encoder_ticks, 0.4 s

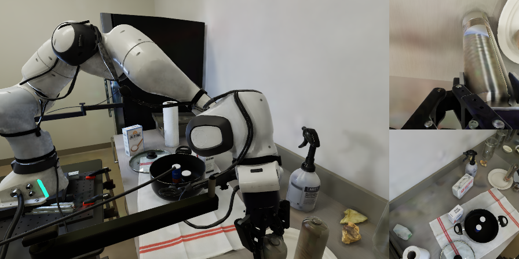R joints -22 50 -32 -83 16 143 32, 521 -598 173, 3 -35 -94, 99 11 0, 54. Camera 258 -797 564, 38 85 -36, 91 -41 0
1798,2614,1686,1109,2228,3681,2410,54

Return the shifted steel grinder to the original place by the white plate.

1820,2573,1666,1109,2214,3637,2420,14
